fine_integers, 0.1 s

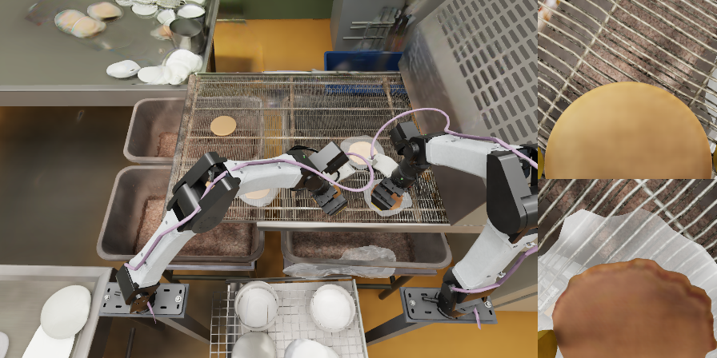R 303 -277 20, 6 10 -99, 74 -68 -2, 92. L 305 -100 13, 25 -37 -89, -83 -55 -1, 93. Camera -160 38 845, 52 3 -85, 2 -100 -2
30301,-27689,1963,-28097,-12340,-1496,9225,30532,-10018,1331,25250,-13581,5990,9283

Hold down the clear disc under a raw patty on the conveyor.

30908,-27465,2954,-28151,-12394,-1875,9293,30413,-9947,1145,25281,-13610,5899,9319
